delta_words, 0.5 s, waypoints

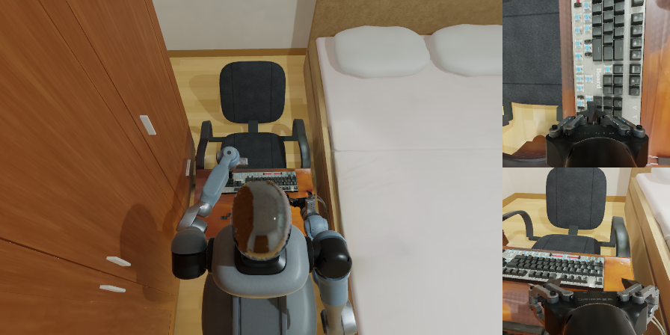R 215 1386 578, -14 60 79, 99 2 16, 104. L -141 1457 707, -8 99 15, 0 15 -99, 14. Camera 1526, -1 89 46, 100 1 0

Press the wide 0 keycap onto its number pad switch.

L right 5 down 12 away 24 tipnear 6 ccw 1 tipleft 1 close 6
